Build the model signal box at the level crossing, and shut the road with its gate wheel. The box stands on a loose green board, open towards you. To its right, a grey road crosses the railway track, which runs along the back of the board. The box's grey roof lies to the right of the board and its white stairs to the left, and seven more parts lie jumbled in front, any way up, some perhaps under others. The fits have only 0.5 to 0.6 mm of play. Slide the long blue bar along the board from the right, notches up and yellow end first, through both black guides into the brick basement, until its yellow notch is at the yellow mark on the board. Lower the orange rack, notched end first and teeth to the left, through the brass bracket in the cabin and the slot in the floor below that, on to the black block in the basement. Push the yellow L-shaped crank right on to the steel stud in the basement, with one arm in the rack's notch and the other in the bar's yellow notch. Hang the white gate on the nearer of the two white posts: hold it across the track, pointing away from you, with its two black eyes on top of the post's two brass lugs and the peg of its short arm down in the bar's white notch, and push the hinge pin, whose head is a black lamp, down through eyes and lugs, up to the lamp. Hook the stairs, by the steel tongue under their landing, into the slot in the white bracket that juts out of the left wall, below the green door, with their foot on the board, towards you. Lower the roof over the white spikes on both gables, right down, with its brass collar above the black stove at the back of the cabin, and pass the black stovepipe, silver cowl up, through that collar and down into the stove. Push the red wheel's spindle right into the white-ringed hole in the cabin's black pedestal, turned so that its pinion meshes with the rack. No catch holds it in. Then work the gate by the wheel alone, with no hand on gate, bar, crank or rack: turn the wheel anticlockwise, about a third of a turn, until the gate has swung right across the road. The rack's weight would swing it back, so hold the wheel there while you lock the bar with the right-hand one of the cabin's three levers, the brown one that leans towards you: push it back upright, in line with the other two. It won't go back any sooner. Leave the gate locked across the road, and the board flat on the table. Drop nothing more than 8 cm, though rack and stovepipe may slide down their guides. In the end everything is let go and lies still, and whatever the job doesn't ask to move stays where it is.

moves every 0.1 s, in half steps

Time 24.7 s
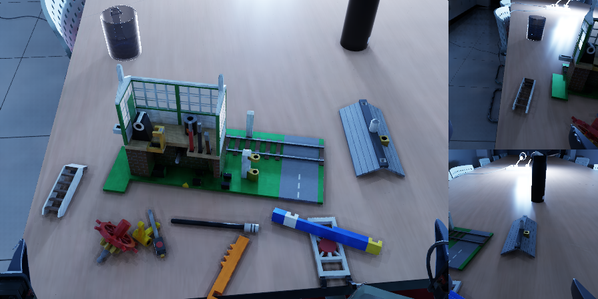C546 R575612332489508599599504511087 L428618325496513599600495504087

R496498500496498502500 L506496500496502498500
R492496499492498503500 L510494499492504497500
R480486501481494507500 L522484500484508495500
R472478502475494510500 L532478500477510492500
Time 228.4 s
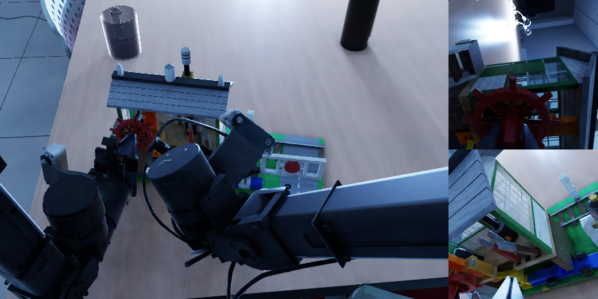C546 R492618366492536593573566481000 L465621375515501599515401498016

R494496506502514502500 L502500500495502480490
R500500506502506500500 L502502500497502488490
R503498512 L502502500499502492490
R503496518 L502502500499502492490
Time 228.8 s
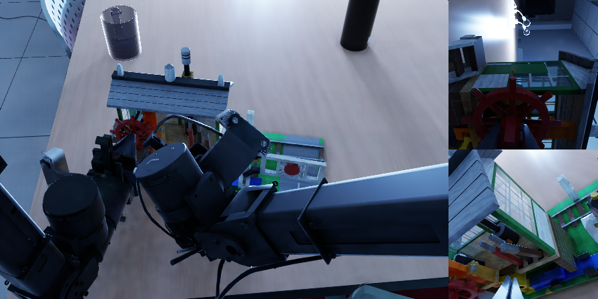C546 R491619368495535594571567479000 L465621375515501599507400500016

R501494516 L502502500498502494490
R499496514
R497496512
R497496508
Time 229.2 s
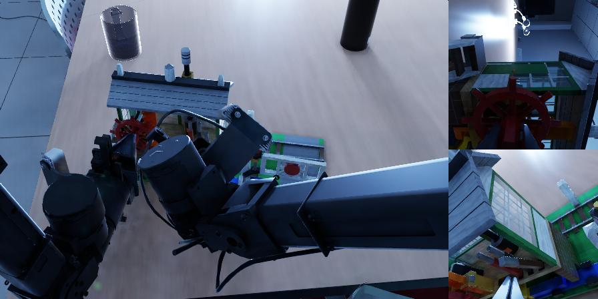C546 R492618370496535594571567478000 L465621375515501599506400500016

R498496504
R496496502
R496496502
R496496502
R496496502
hold
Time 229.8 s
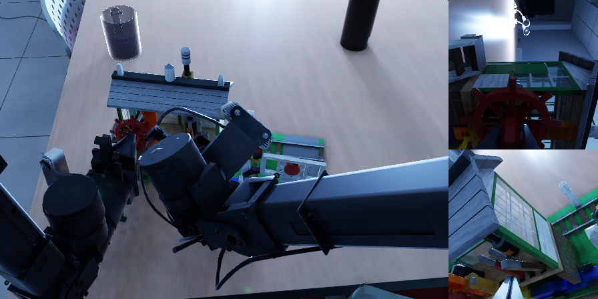C546 R492618370496535594571567479000 L465621375515501599506400500016

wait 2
R500500502
R500500504
R499502508
R501502510500502500500
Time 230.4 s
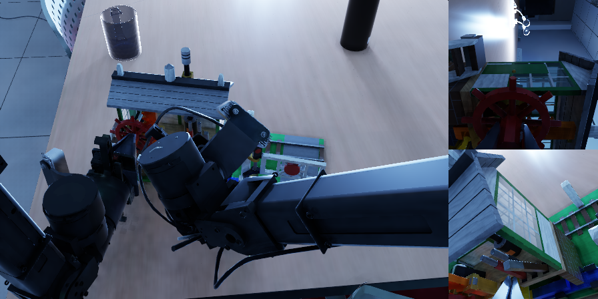C546 R491618371495535594571567479000 L465621375515501599506400500016

R503500514
R505500514
R505502514
R505502514
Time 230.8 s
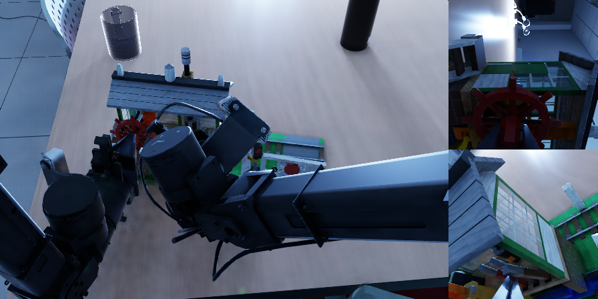C546 R491618373496535594571567479000 L465621375515501599506400500016

R505500516
R505498514
R503500510
R503500508
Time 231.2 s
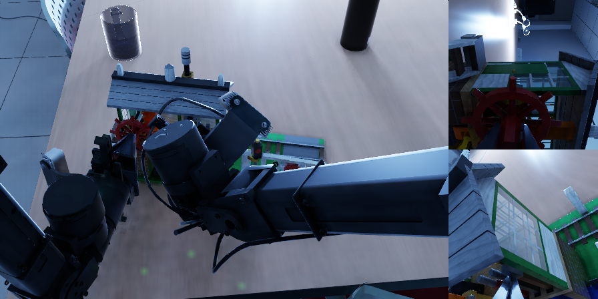C546 R492618376496535594571567478000 L465621375515501599506400500016

R502500506
hold
hold
hold
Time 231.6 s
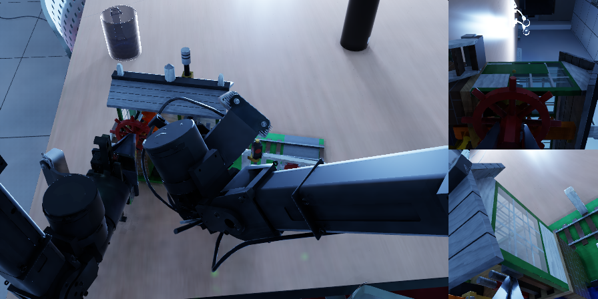C546 R492618376496535594571567478000 L465621375515501599506400500016

hold
hold
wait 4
L502500500500500500519
L502500500500500500519
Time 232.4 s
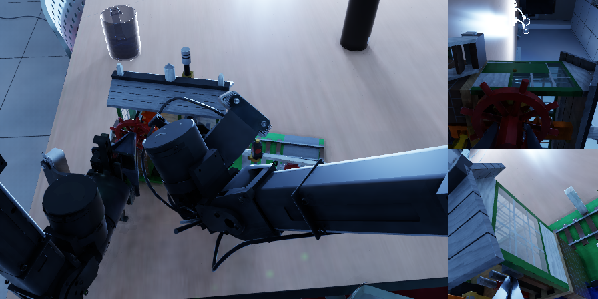C546 R492618376496535594571567478000 L465621375516501599504400500019

L498500500500500502514
L494502498
L496502498
L496500498
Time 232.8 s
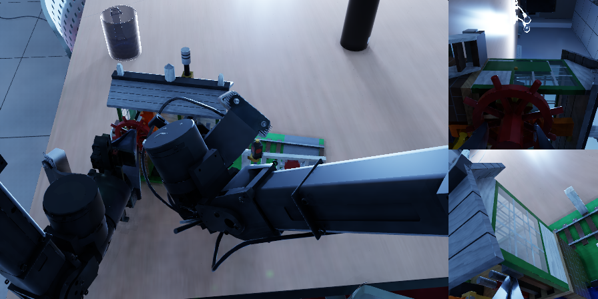C546 R492618376496535594571567478000 L465622375517501599504400501033

L496498500
R500500494 L494498494
R499500488 L495498488
R504492476500496498500 L492494467
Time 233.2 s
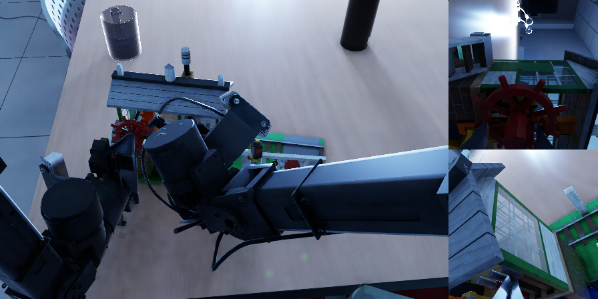C546 R492619376496535594572566478000 L464623373516502599505400502033

R507486462500490496500 L492492451
R515470457502478494500 L493492437
R517462455503468490500 L491492431
R525456454505462488500 L492492447
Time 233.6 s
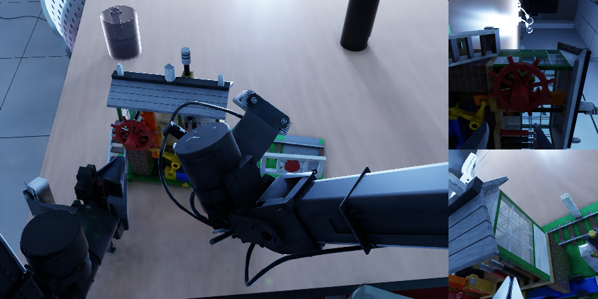C546 R498613369486535593577563488000 L462623361516502599505400502033

R530458452507460486500 L495492464
R530462448511458485500 L497494482
R528466446515458483500 L500492494
R524478450517458483500 L500494500
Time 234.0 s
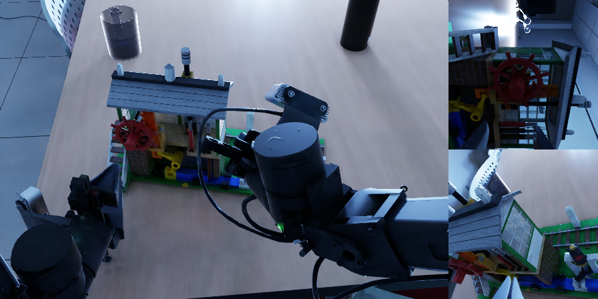C546 R505607362470532590582557508000 L462622358516501599505400501033

R521488453519460485500
R519502463521462484500
R516508471525462484500
R516510475527464486500
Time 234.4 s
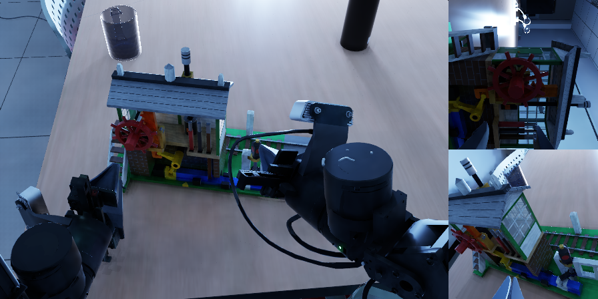C546 R513608356452524584583544535000 L462622358516501599505400500033

R516508473531464486500
R514504469533466486500
R515500465533468486500
R515498461533470488500
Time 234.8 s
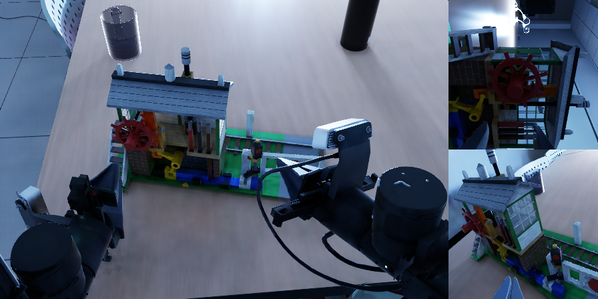C546 R518610353439514578578528556000 L462622358516501599504400500033

R513498461531474488500
R507496464525480492500
R502496468521484493500
R500498472516486495500
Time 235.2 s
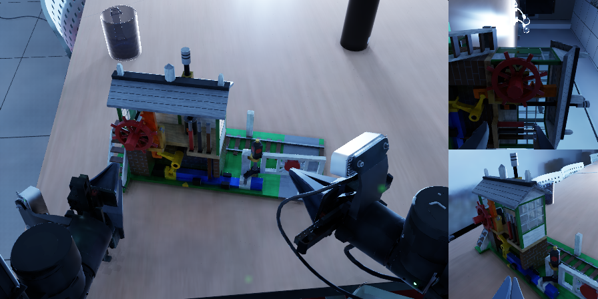C546 R522610348432507573574515566000 L462622358516501599504400500033

R500498474512486495500
R500500476510488495500
R500502476508490495500
R498502476508490497500
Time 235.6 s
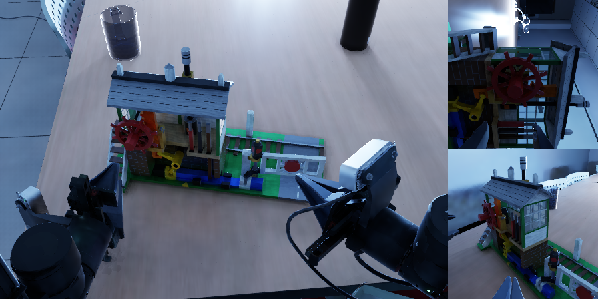C546 R523610346430504571571508570000 L462622358516501599504400500033

R500502476510490497500
R497502480506490498500
R493502485502492498500
R491504487
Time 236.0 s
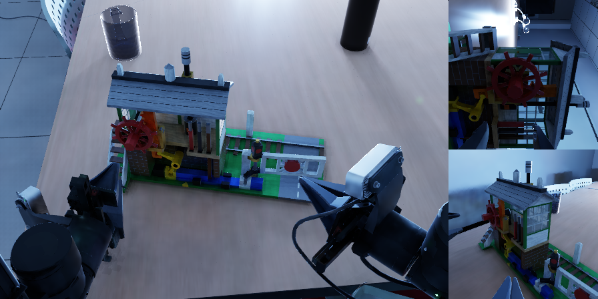C546 R524609345428502569570504572000 L462622358516501599504400500033

R491506487
R491506489
R493506489
R493506491
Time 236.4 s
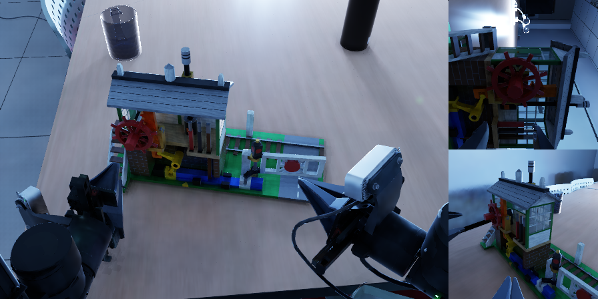C546 R524609344427502569569504573000 L462622358516501599504400500033

R496504494
R498502496
hold
hold
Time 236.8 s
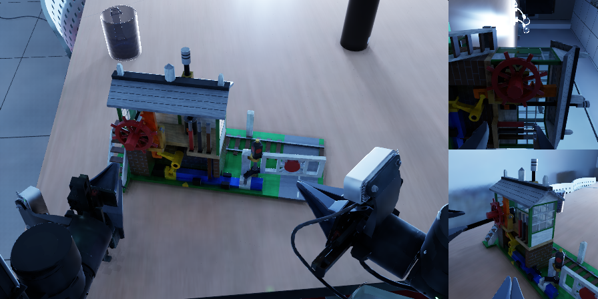C546 R523610343427503568568504573000 L462622358516501599504400500033

hold
hold
hold
hold
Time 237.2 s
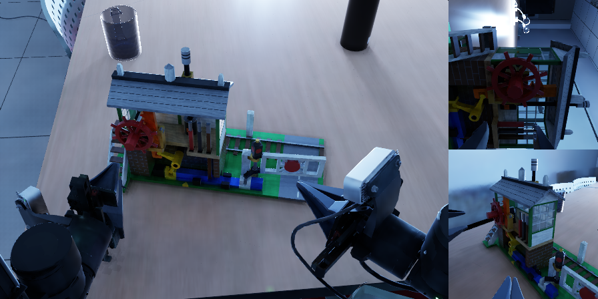C546 R523610343427503568568504573000 L462622358516501599504400500033

hold
hold
hold
hold
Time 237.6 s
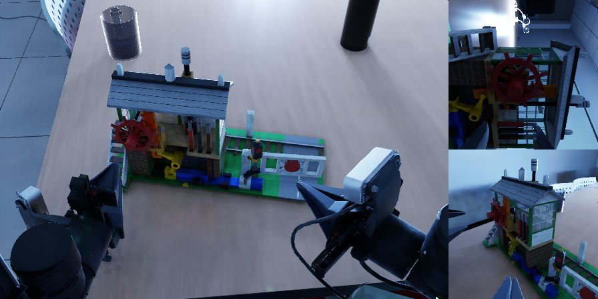C546 R523610343427503568568504573000 L462622358516501599504400500033

hold
hold
hold
hold
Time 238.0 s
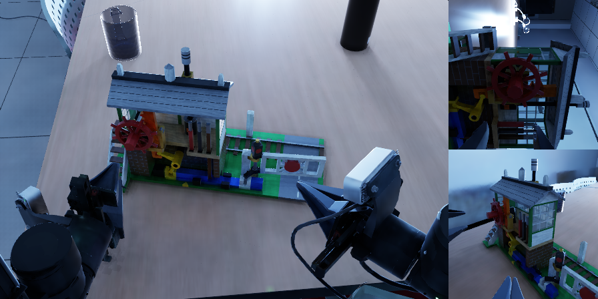C546 R523610343427503568568504573000 L462622358516501599504400500033

done
